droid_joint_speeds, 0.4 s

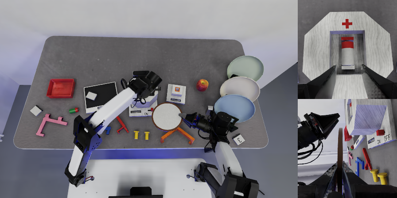R joints -13 65 21 16 -74 61, 263 -191 160, 47 87 -14, -6 -12 -99, 6. L joints -44 123 117 -61 -22 -43, 408 -9 148, 50 2 -87, 5 -100 1, 34. Camera -1 -6 942, 41 -4 -91, -2 -100 3

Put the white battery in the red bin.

[0.00, 0.00, 0.00, 0.00, 0.00, 0.00, 1.00, 0.04, 0.09, -0.07, 0.17, 0.02, 0.04, 0.59]
